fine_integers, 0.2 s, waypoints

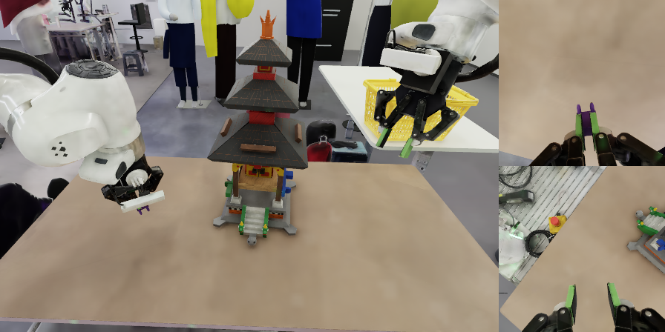R 353 -248 315, -25 28 -93, 75 66 0, 42. L 385 283 122, 20 6 -98, -60 80 -8, 12. Camera -101 18 577, 82 1 -57, 3 -100 2
35271,-24829,31512,-11485,-25305,-2204,4194,38548,28338,12179,-9363,27732,-117,1239

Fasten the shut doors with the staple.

35267,-24846,31487,-11487,-25306,-2214,4171,38579,26810,12865,-8907,27160,31,0
